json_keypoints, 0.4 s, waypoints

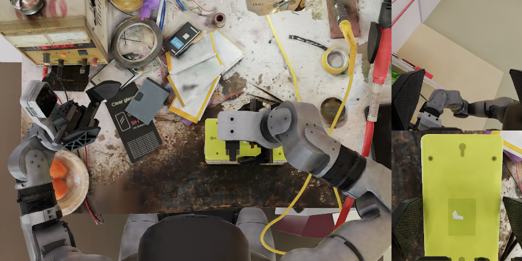R 236 -77 80, -1 42 -91, 100 0 -1, 77. L 252 138 273, 16 -71 69, -86 23 45, 81. Camera 101 3 977, 16 0 -99, 1 -100 0
{"right": {"points": [236.3, -128.3, 189.0, 187.3, -77.3, 80.7, 283.9, -77.6, 79.9]}, "left": {"points": [232.4, 222.9, 190.5, 208.4, 149.7, 295.6, 296.0, 126.0, 250.1]}}

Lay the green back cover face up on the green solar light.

{"right": {"points": [236.3, -126.9, 168.9, 192.9, -76.4, 60.7, 276.2, -76.3, 59.5]}, "left": {"points": [232.5, 222.7, 190.4, 208.1, 149.8, 295.8, 296.3, 125.8, 250.0]}}
